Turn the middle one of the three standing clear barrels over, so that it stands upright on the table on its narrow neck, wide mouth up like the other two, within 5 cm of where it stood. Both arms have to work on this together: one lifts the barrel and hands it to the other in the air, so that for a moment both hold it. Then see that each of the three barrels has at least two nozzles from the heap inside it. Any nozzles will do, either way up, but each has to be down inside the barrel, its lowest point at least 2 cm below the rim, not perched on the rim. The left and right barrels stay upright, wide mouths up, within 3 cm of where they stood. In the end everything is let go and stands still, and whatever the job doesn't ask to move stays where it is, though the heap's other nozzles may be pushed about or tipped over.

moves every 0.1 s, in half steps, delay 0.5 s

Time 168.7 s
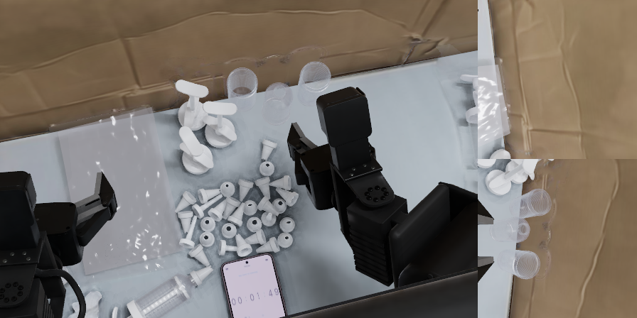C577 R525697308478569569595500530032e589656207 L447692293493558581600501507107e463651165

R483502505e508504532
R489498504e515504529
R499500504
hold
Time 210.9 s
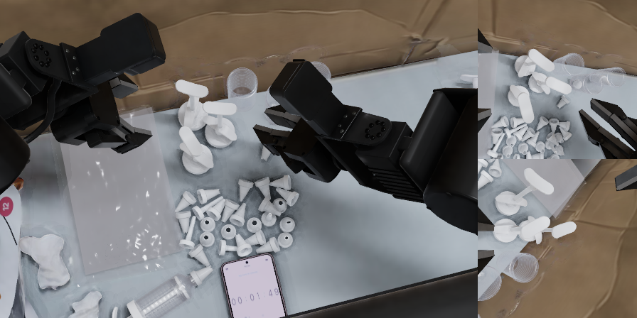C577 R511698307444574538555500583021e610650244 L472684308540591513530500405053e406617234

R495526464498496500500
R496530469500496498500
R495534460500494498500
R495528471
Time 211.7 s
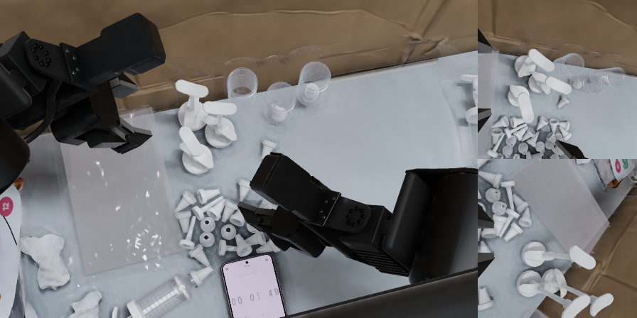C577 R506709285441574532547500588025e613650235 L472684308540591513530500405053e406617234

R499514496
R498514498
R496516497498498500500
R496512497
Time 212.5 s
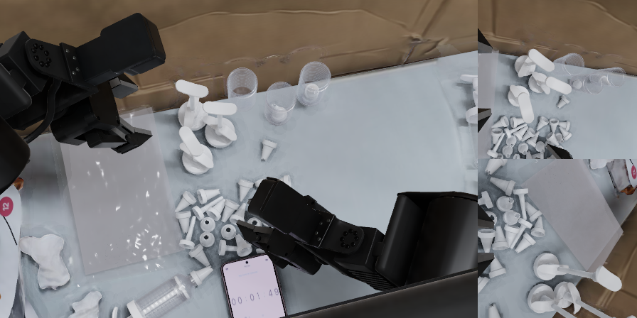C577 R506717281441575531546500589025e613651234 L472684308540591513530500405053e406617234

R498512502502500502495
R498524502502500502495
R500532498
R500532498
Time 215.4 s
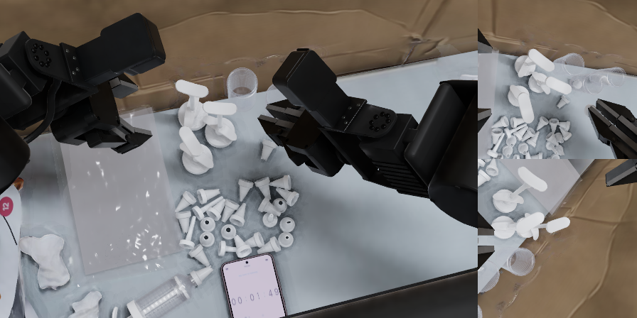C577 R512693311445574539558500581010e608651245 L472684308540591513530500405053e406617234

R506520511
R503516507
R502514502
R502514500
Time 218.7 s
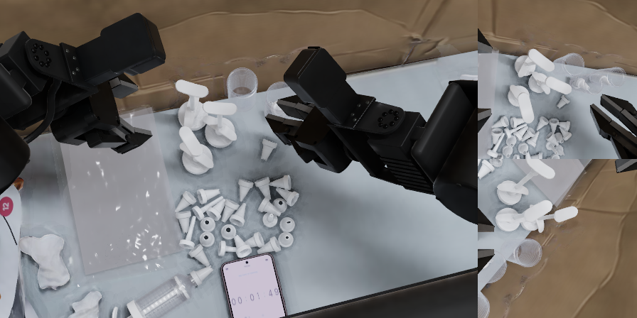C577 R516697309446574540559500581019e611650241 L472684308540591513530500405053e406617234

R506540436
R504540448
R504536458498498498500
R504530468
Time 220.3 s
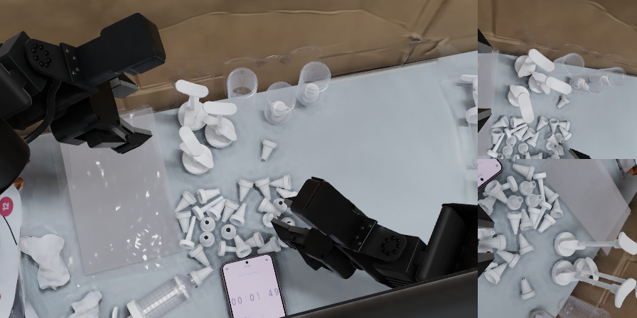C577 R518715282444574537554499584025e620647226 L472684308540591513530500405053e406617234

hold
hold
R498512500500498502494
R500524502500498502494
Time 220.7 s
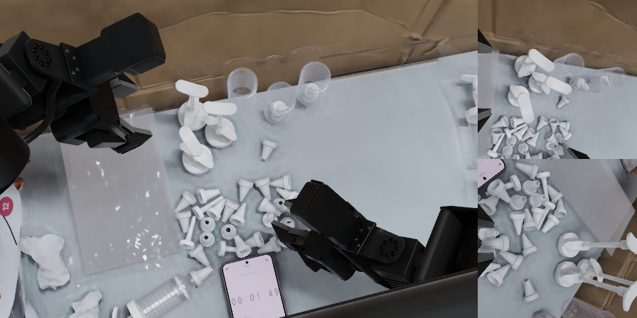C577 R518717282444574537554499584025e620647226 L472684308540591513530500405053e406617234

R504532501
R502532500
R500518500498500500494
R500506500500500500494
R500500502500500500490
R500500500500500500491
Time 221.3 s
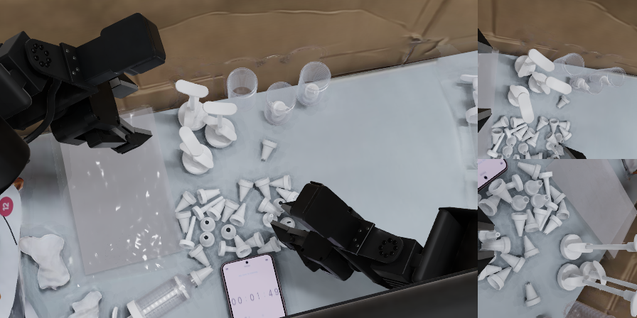C577 R518720282443574536554500584020e619647226 L472684308540591513530500405053e406617234

R500502500500500498493
R500500500500500498494
R500500500500500500495
R500500498500500500495
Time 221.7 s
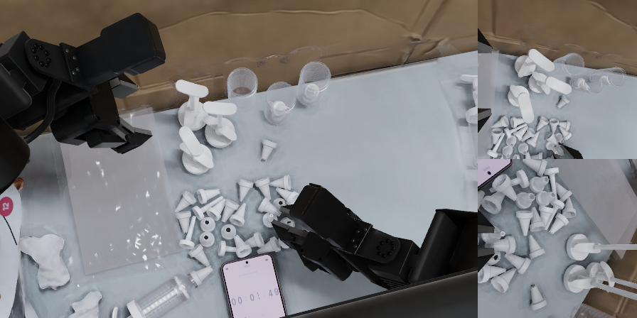C577 R518723282443574536553500585013e618648226 L472684308540591513530500405053e406617234

R500476500500500500504
R500452500
R497426528502496500500
R494416554502492500500
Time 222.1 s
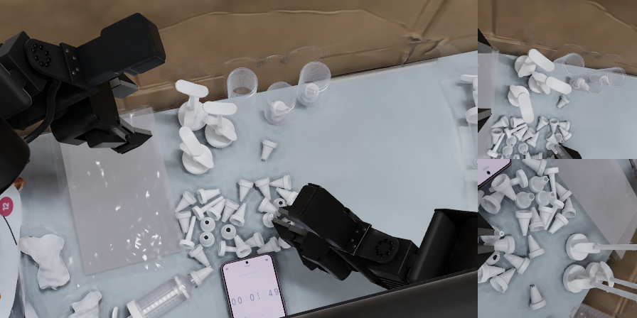C577 R518723282443574536553500585010e618648226 L472684308540591513530500405053e406617234

R485416589504488501500
R482426606504486501500
R480430614504484501500
R480430616506484501500
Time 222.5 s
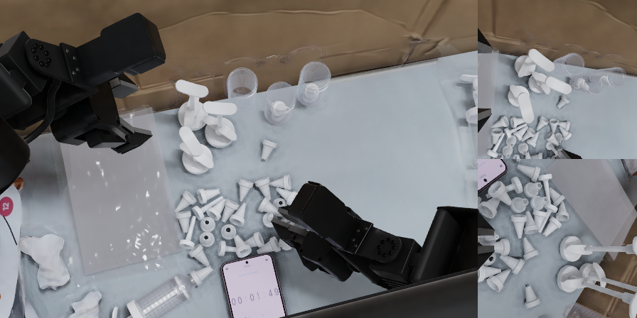C577 R517717281443575534553501585010e619647228 L472684308540591513530500405053e406617234

R479444602506488501500
R478458585504490501500e467492567
R475470567502490500500
R467480567502492500500
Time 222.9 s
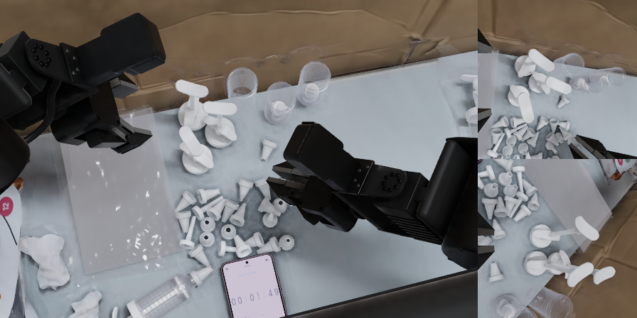C577 R514702298440575527542502591010e617646242 L472684308540591513530500405053e406617234

R460492560502494500500
R462496552502494500500
R471510535
R481520525
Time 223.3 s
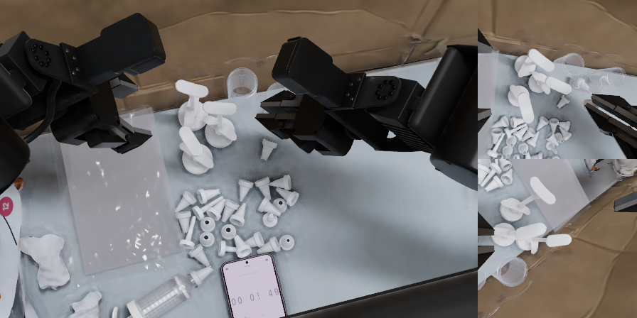C577 R510694315437574523535501594010e611645257 L472684308540591513530500405053e406617234

R487526514500498500500
R490518510
R495514507
R496512501
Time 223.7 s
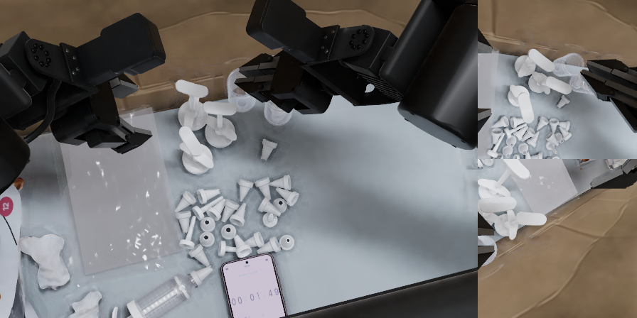C577 R504693324436574521531500595010e605643265 L472684308540591513530500405053e406617234

R498514500
R498514500
R498516498
R498516498
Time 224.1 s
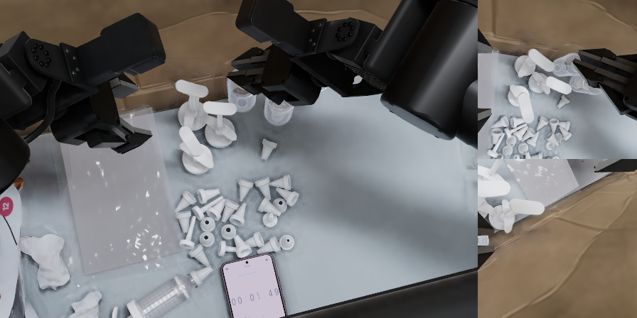C577 R502698327436574520530500595010e602644267 L472684308540591513530500405053e406617234

R498512498
R500506498
hold
hold
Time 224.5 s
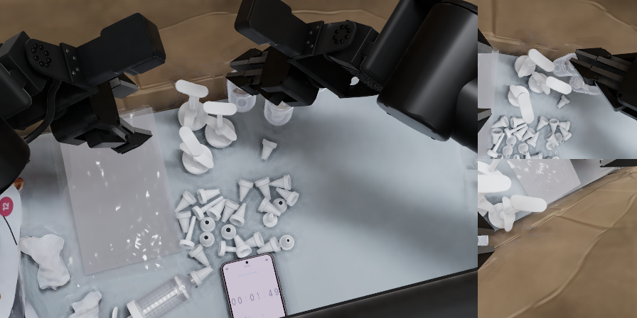C577 R502700327436574521530500595010e601644267 L472684308540591513530500405053e406617234

hold
R498500498500498500514
R498500500500498500507
hold
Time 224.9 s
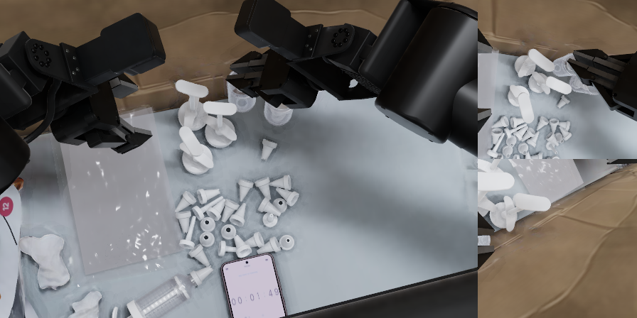C577 R502702327436574520530500595010e601644266 L472684308540591513530500405053e406617234

hold
hold
hold
R507478495
R514458488
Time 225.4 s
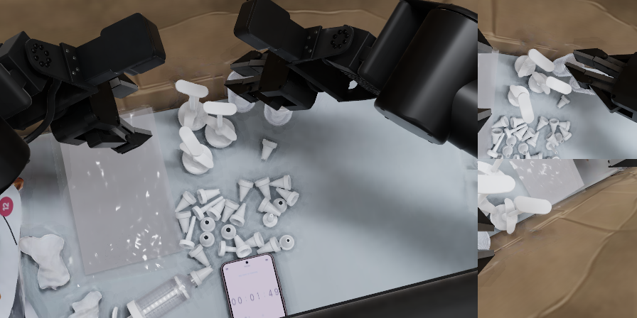C577 R501702326436574520530500596018e601644266 L472684308540591513530500405053e406617234

R537466475
R554490461
R564506451
R539504469
R528508461500502500508
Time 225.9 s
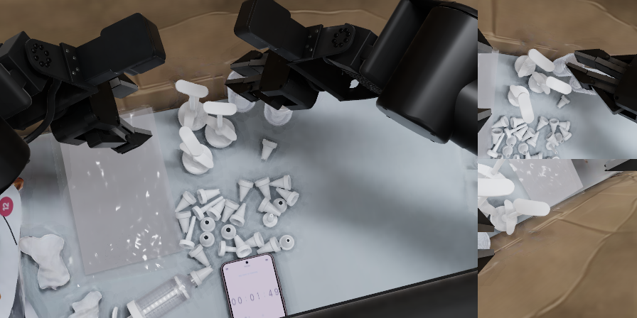C577 R502700326436574519529500596017e603644266 L472684308540591513530500405053e406617234

R527510444500502500508
R536518428498500500506
R523512454
R511518451
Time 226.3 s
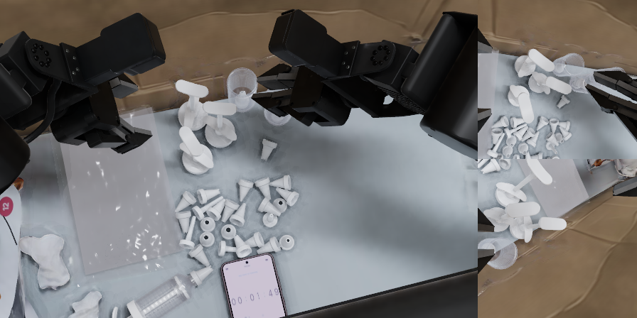C577 R511697319436574520529500596017e612642261 L472684308540591513530500405053e406617234

R501518441
R502526423
R503520443
R502520445
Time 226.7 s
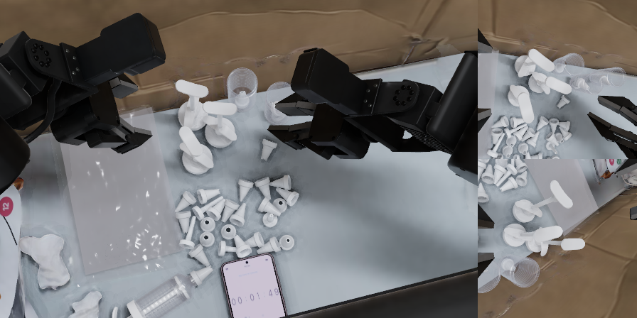C577 R516699309436574520530500595025e619641254 L472684308540591513530500405053e406617234

R499520439
R499526420e509506451
R501520443e505506464
R500522449
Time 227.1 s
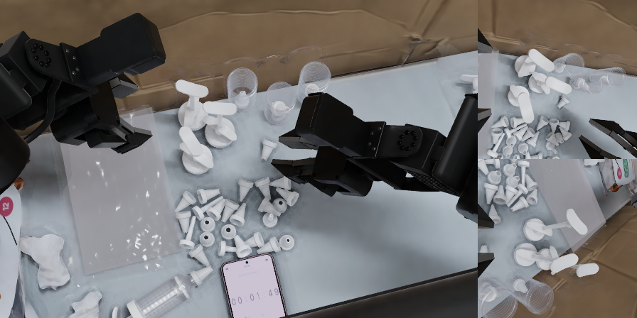C577 R517702299436574521530500595025e622642247 L472684308540591513530500405053e406617234

R498524455
R498528447
R500524459
R500520467
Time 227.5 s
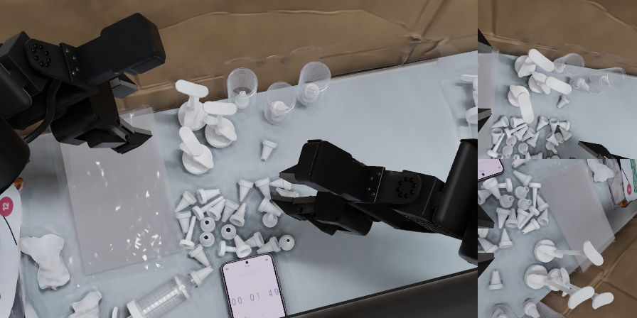C577 R517706288436574521530499595025e624642241 L472684308540591513530500405053e406617234

R500520480
R500520488
R501518494
R499516494
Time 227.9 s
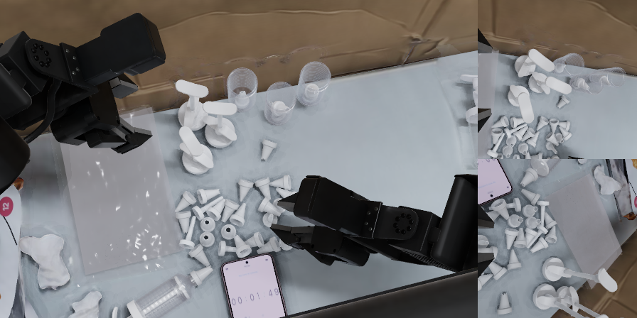C577 R517710280436574521530499595025e625643236 L472684308540591513530500405053e406617234

R499516494
R499516494
R499514494
R499508494
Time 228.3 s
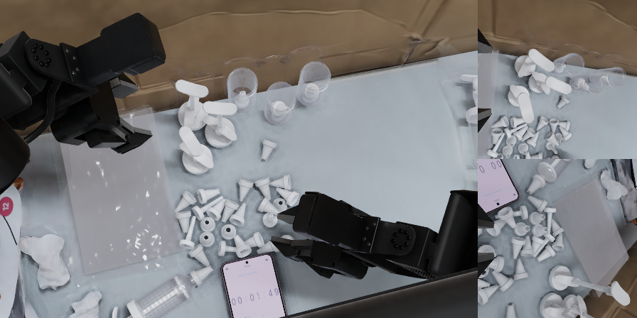C577 R517713277436574521530499595025e625643234 L472684308540591513530500405053e406617234

R499504496
R499502496
R499502496
R499500496
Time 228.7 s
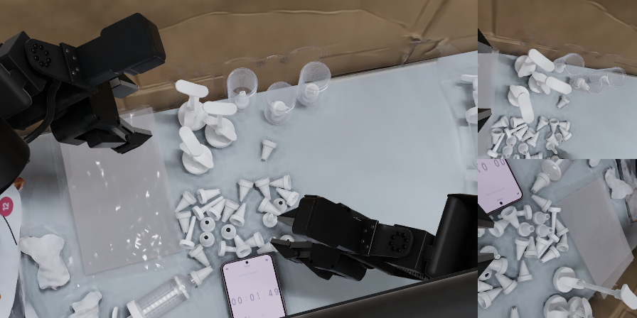C577 R517716276436574521530499595025e624643234 L472684308540591513530500405053e406617234

R499500496
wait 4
R500512498500500500494
R501526496500500500494
R503534493
R505532493
R503520496498500500489
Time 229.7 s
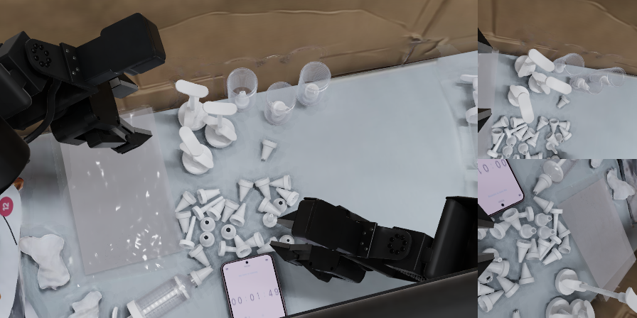C577 R517717276436574520530500595025e624644234 L472684308540591513530500405053e406617234

R502508498498500500494
R500500502500500500491
R502500502500500500493
R502500502500500500494
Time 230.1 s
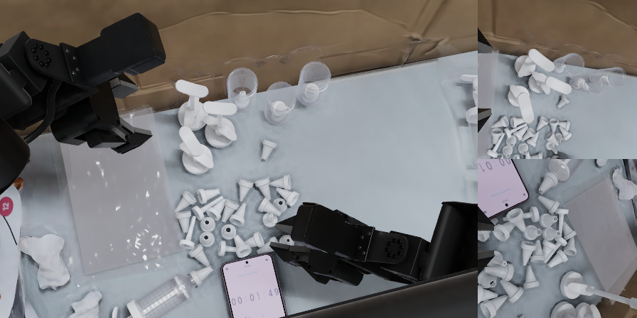C577 R517722275436574520530500595019e623644233 L472684308540591513530500405053e406617234

R502500502500500500494
R502500502500500500495
R502500502500500500495
R502478502500500498504
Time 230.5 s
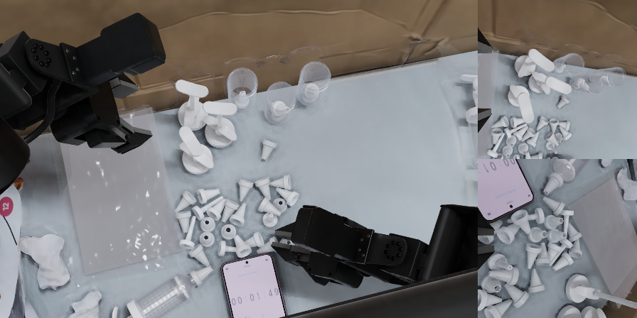C577 R517723274436574520530500595010e623645233 L472684308540591513530500405053e406617234

R502456502
R495430528
R493420546
R489430567
R488450573
R488464571
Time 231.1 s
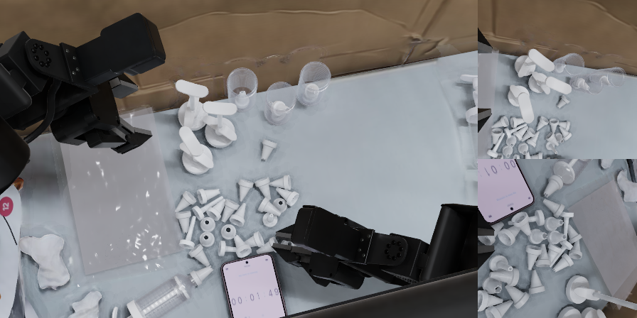C577 R517721274436575519530501596010e623644233 L472684308540591513530500405053e406617234

R487464571
R488464573
R488462573
R486464573e473506536
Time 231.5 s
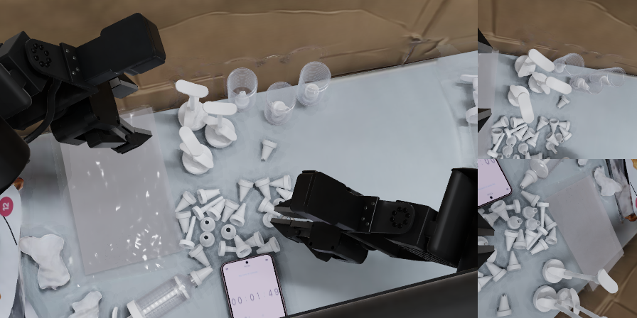C577 R516708282436575519529501596010e623643238 L472684308540591513530500405053e406617234

R486464573e471506537
R487464571
R482468572
R474474572
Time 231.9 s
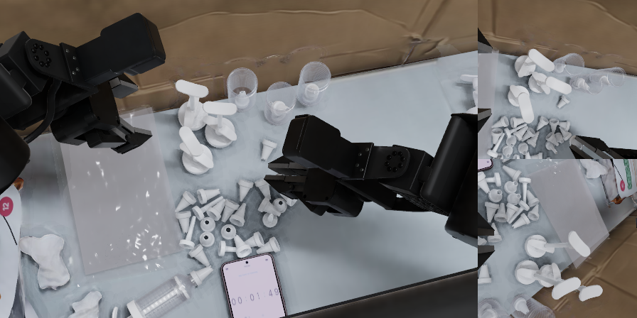C577 R514701297436575519529501596010e619644247 L472684308540591513530500405053e406617234

R476480561
R469492555
R466502552
R465502544
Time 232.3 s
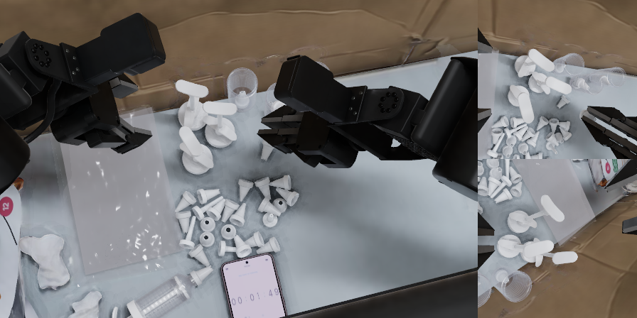C577 R511695310436575519530501596010e613645255 L472684308540591513530500405053e406617234

R476514528
R485524515
R490528508
R493520507
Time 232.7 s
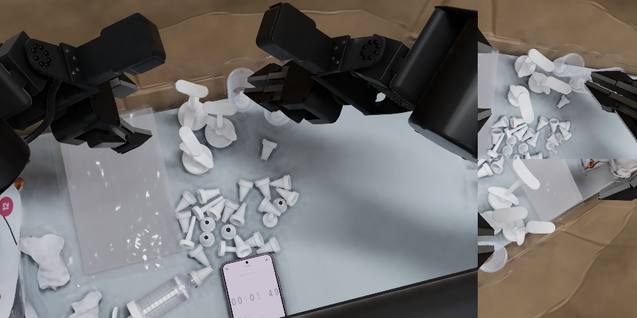C577 R506693320436575519530501595010e607644262 L472684308540591513530500405053e406617234

R495516503
R498514500
R498516498
R498516498
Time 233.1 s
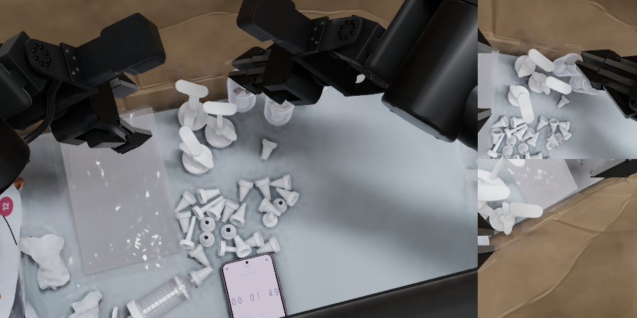C577 R502697326436575520530500595010e602644266 L472684308540591513530500405053e406617234

R499518496
R499516496
R497512493
R497506493
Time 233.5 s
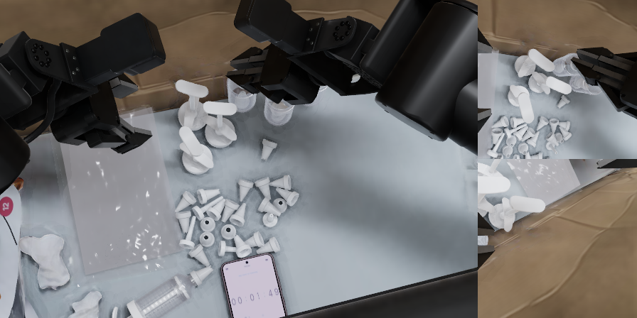C577 R502699327436574520530500595010e601645266 L472684308540591513530500405053e406617234

R499502496
hold
hold
hold
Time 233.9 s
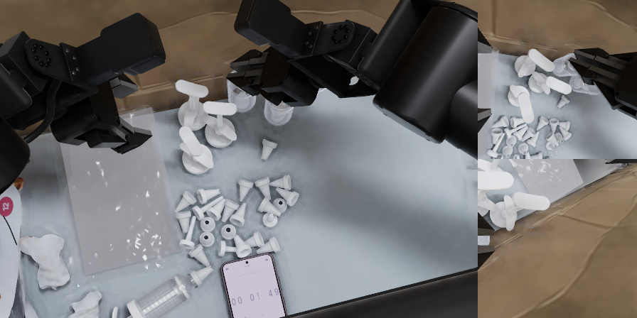C577 R502702327436574520530500595010e600645266 L472684308540591513530500405053e406617234

hold
hold
hold
R498500500500500500514
R498500500500500500507
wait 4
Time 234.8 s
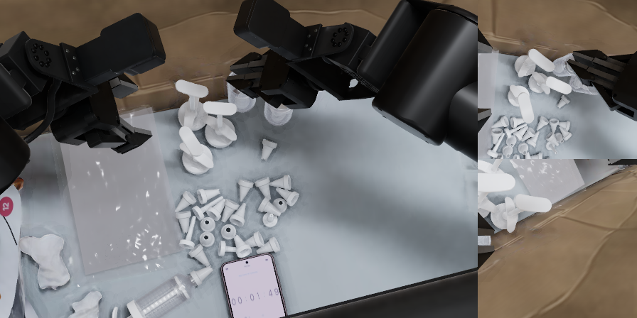C577 R502702327436575520530500595011e600645265 L472684308540591513530500405053e406617234

hold
R507480497502504502500
R511458494502508502500
R531464486502522502500
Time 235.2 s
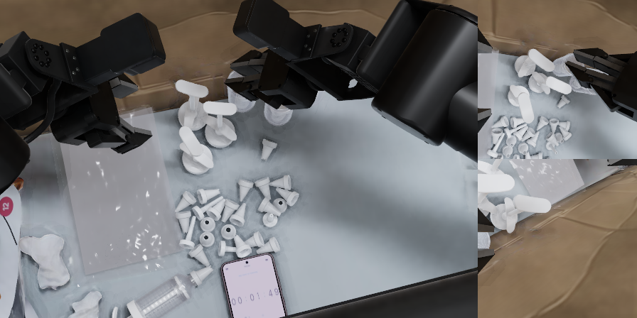C577 R501702327436575520530500595017e600645265 L472684308540591513530500405053e406617234

R545480478504534503500
R552500463499538504500
R548502460499538506500
R544504460499538506540
R543504455499538504540
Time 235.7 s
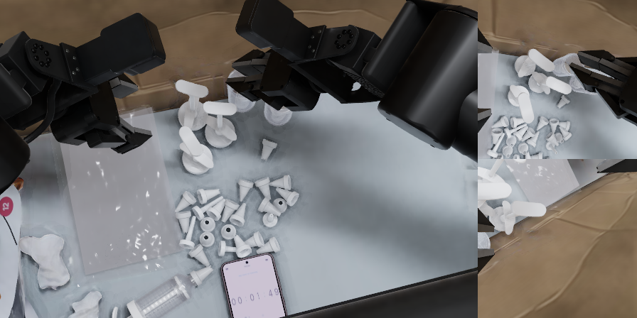C577 R503697326437574524535499594017e602646262 L472684308540591513530500405053e406617234

R539504455501538504540
R535504458501534504540
R522506468499522504540
R519504475499518504528
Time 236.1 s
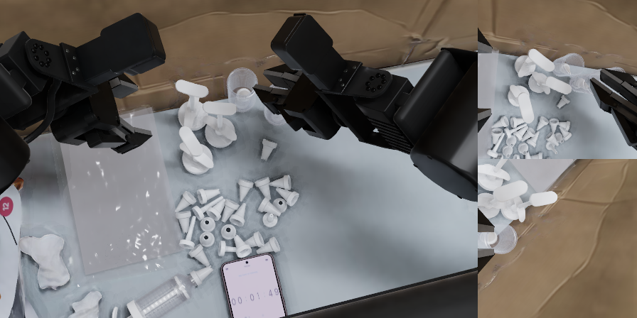C577 R512696321444572542558498581022e604652246 L472684308540591513530500405053e406617234

R520500481500520502513
R516502479500518502500
R513502484500514502500
R513502486500510502500
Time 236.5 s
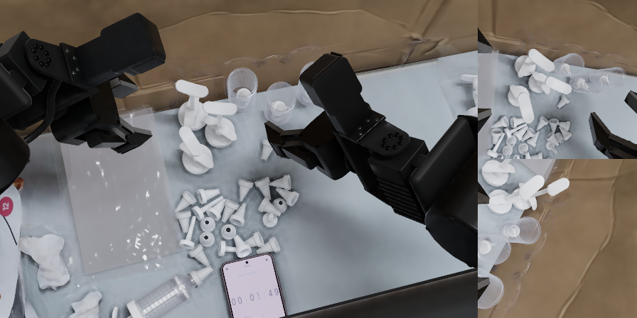C577 R520696312455570556577499564086e602655226 L472684308540591513530500405053e406617234

R510500490500510502500
R512500490502510500500
R510500490502510502500e511494486
R508500489500508502500e515494495
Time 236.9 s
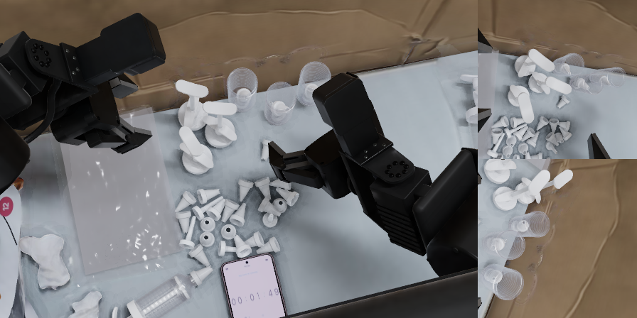C577 R523696309461569561584500554099e600655217 L472684308540591513530500405053e406617234

R505502495
hold
hold
hold
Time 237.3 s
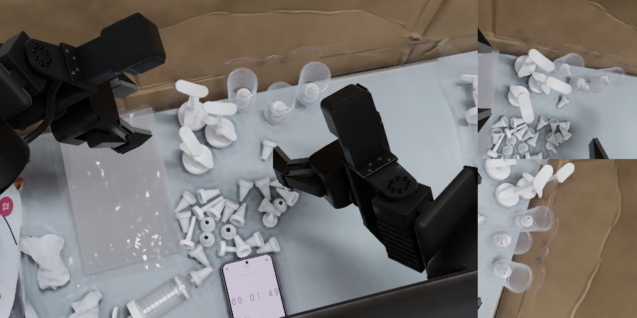C577 R525696307464568564587500549099e599655213 L472684308540591513530500405053e406617234

hold
hold
hold
hold
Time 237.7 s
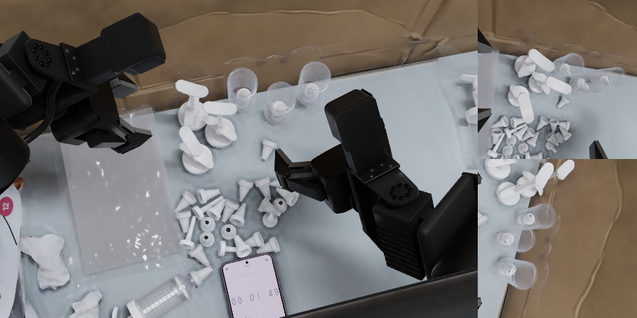C577 R525696307466568565589500546099e601654212 L472684308540591513530500405053e406617234

hold
hold
hold
hold
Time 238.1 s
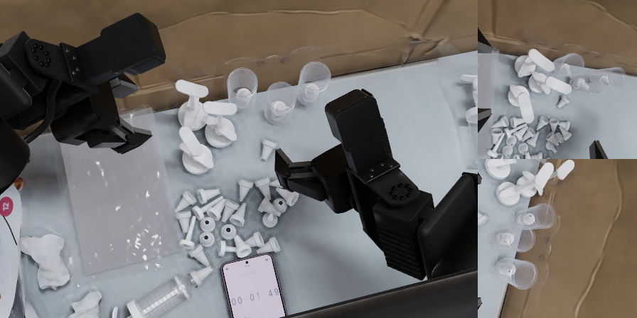C577 R525696307466568565589500547099e601654212 L472684308540591513530500405053e406617234

hold
hold
hold
hold
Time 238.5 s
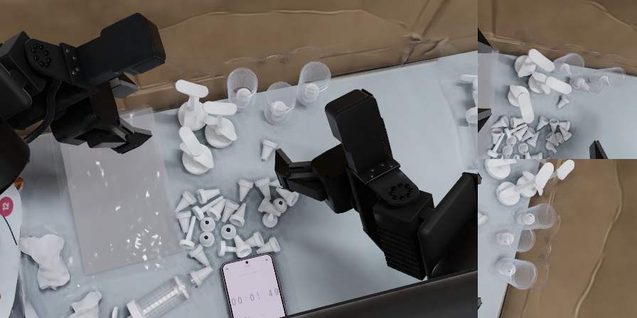C577 R525696307466568565589500547099e601654212 L472684308540591513530500405053e406617234

done
